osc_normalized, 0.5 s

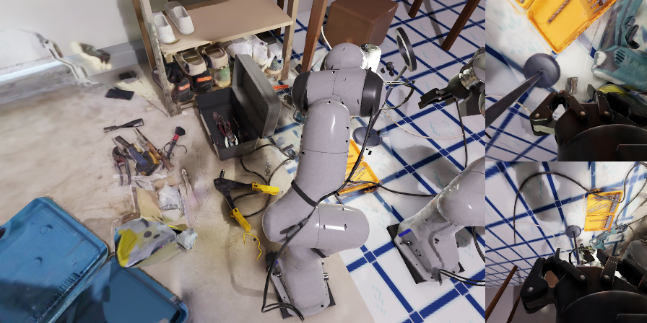R 305 -292 358, 37 -2 -93, 6 100 0, 88. L 559 -192 86, 4 -7 -100, 61 79 -3, 51. Camera -261 474 1056, 57 -13 -81, -23 -97 0

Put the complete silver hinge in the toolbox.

[0.000, 0.000, 0.000, 0.000, 0.000, 0.000, -1.00, 0.032, -0.061, -0.119, 0.001, -0.004, -0.004, -0.17]
